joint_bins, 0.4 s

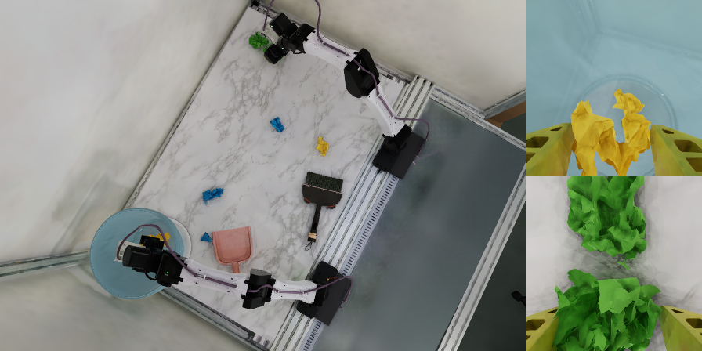R joints -11 145 125 -42 -1 -5, 585 -421 23, 42 -9 -90, -19 -98 1, 65. L joints 16 139 141 -55 -4 0, 586 468 177, 57 21 -79, 29 -95 -4, 52. Camera 282 197 1344, 7 -12 -99, -87 -49 0

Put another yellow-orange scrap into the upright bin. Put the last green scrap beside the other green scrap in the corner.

128 128 128 128 128 128 167 128 162 156 121 113 127 129
